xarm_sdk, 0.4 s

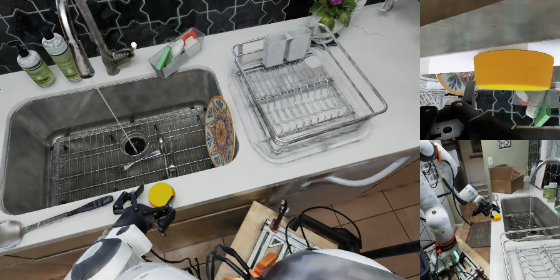R 382 -112 29, 14 -85 -50, 98 18 -3, 88. Camera 136 -2 748, 25 -40 -88, -86 -51 -2
arm.set_servo_cartesian([381.5, -112.2, 29.5, -177.1, 59.9, 102.7])
arm.set_gripper_position(846)

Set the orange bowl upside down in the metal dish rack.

arm.set_servo_cartesian([371.2, -112.2, 32.7, -180.0, 36.4, 100.0])
arm.set_gripper_position(850)
